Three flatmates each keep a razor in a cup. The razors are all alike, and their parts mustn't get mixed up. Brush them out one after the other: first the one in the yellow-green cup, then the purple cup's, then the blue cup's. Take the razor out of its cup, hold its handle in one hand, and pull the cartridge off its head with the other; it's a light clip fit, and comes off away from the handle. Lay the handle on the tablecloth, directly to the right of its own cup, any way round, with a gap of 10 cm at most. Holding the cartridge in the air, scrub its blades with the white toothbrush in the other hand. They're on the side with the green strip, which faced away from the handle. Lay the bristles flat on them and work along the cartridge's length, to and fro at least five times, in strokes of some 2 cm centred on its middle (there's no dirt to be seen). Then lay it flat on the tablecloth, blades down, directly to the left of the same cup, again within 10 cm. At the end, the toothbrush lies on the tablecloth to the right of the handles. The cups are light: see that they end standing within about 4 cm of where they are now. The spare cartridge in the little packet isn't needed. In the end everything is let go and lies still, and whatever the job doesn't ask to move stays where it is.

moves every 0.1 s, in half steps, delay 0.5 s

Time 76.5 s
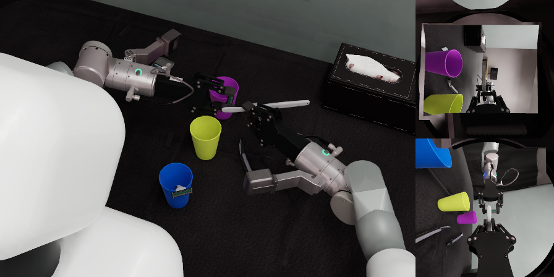C553 R515698417429495570514401507012e566673297 L511696419598515485516401505038e391672373

R503496503
R502498504
hold
hold
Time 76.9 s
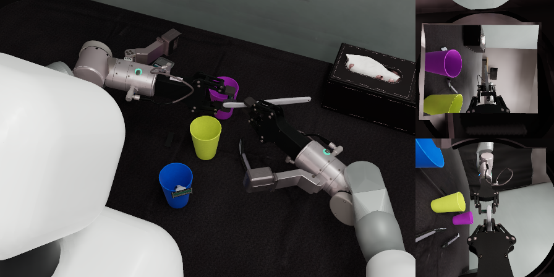C553 R516695417430490571517402503012e566673297 L511696419598514485515401505038e391672373

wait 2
R504498493
R506498484
R508502475493500502490
R506506471487500502490 L499500504
R507508464476504506490 L495504509509498502490
R510510458467506508490 L491508513517498502490
R512512452464506508490 L485510521527498502490
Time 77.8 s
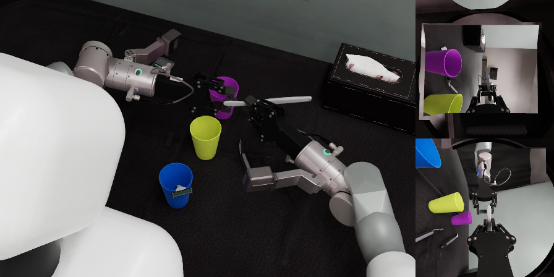C553 R517693416431489572518402502012e567672294 L511696418598514484515401505038e391672373

R518512452464506508490 L479516524534496503490
R520518459464508508490 L473520532537498503490
R522522469465510510490 L467526538537500506490e477478512
R521524476464510511490 L464532548538498508490e481474516
